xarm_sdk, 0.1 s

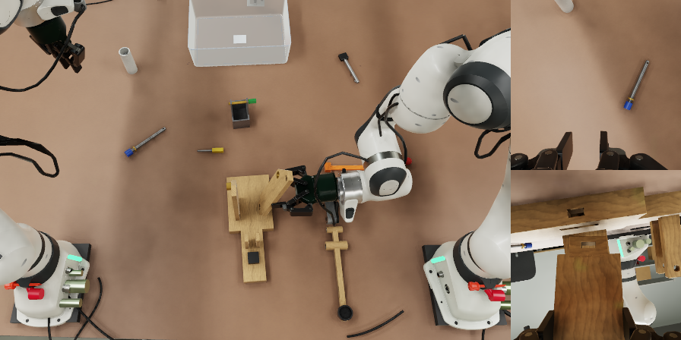R 174 -48 114, -10 99 -7, -99 -9 12, 65. L 426 446 332, 0 -1 -100, -42 -91 1, 30. Camera -239 -15 1154, 42 1 -91, 0 -100 -1
right.set_servo_cartesian([174.1, -47.7, 114.3, 120.0, 81.9, -144.6])
right.set_gripper_position(627)
left.set_servo_cartesian([426.2, 446.0, 332.0, 179.7, -0.3, -24.9])
left.set_gripper_position(287)

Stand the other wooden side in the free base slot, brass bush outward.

right.set_servo_cartesian([173.0, -49.6, 105.5, 121.7, 82.1, -142.7])
right.set_gripper_position(248)
left.set_servo_cartesian([426.1, 445.9, 331.9, 179.7, -0.3, -24.9])
left.set_gripper_position(285)
